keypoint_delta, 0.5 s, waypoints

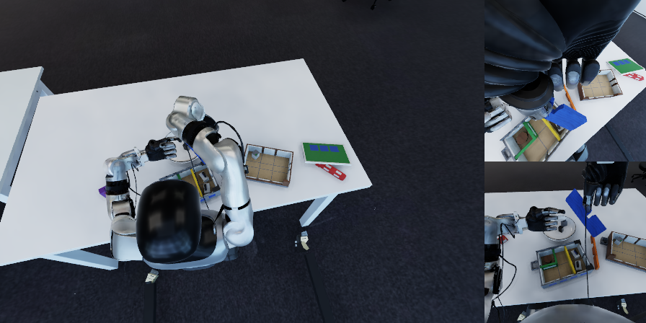R -144 588 403, -23 81 -54, -37 -59 -72, 7, tips -9 -87 129, -10 -106 128, 0 -81 80, 14 -82 76, 29 -85 72. L -219 615 426, 86 -51 -11, 43 57 70, 29, tips -7 72 134, -10 114 132, 0 80 80, 14 84 74, 31 84 74. Camera 831, 0 87 50, 100 0 0

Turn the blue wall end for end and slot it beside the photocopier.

R513484497542513519559527523t500500500i500499500m500500500 L500500500502503504498497497t500500500i500500500m500500500r500500500
